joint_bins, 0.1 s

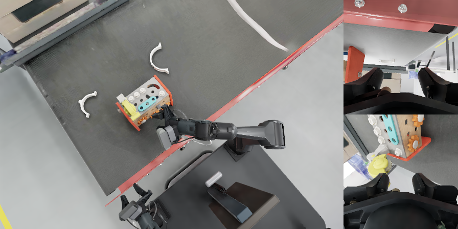R joints 49 83 -81 -17 45 -30, 312 -7 275, 66 41 -63, -75 25 -62, 39. L joints 6 10 -9 0 33 -4, 170 286 111, 87 2 -49, -6 100 -7, 55. Camera 165 47 1021, 18 -15 -97, -64 -77 1

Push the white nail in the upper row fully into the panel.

129 124 136 129 127 142 105 128 128 128 128 128 128 162
